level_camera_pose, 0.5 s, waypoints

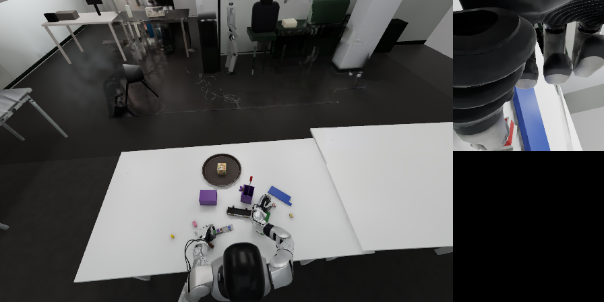R 240 1040 452, 86 50 7, 7 1 -100, 25, tips -7 -81 131, -8 -119 131, 4 -79 86, 19 -84 84, 33 -87 74. L -84 1045 298, 55 81 20, -29 -3 96, 18, tips -10 82 132, -13 113 133, -1 79 85, 14 83 83, 28 83 77. Camera 1062, -1 77 64, 100 2 0
R560760363586550507507501400025t500500500i500500500m500500500r500500500l500500500 L479761324555581520471497596018t500500500i500500500m500500500r500500500l500500500

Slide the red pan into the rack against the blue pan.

R565763364586550506507500400029t500499500 L479762324555581520469497595000t500499501i500499500
